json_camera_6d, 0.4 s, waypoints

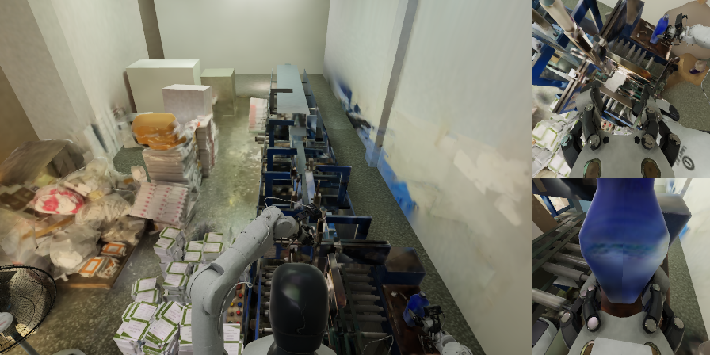R 734 644 1371, -22 -40 89, 98 -10 19, 71. L 186 252 1150, 63 39 67, 47 49 -73, 65. Camera 1634, 0 -83 -55
{"right": {"position": [0.734, 0.644, 1.371], "rotation": [-0.016, -0.912, -0.411, 0.976, -0.102, 0.190], "gripper": 0.071}, "left": {"position": [0.186, 0.252, 1.150], "rotation": [0.617, -0.777, -0.127, 0.472, 0.495, -0.729], "gripper": 0.065}}

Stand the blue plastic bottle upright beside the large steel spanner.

{"right": {"position": [0.734, 0.645, 1.370], "rotation": [-0.015, -0.912, -0.410, 0.978, -0.099, 0.183], "gripper": 0.104}, "left": {"position": [0.186, 0.252, 1.150], "rotation": [0.617, -0.776, -0.127, 0.472, 0.495, -0.729], "gripper": 0.066}}
